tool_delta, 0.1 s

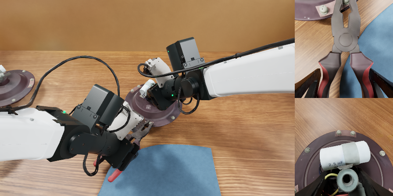R 13 444 414, -49 72 49, 70 -1 72, 39. L -63 486 260, 34 88 34, 74 -3 -67, 68. Camera 531, -1 74 67, 100 1 0

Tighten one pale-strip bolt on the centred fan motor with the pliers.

R500500500500500500492 L512482494489505524493
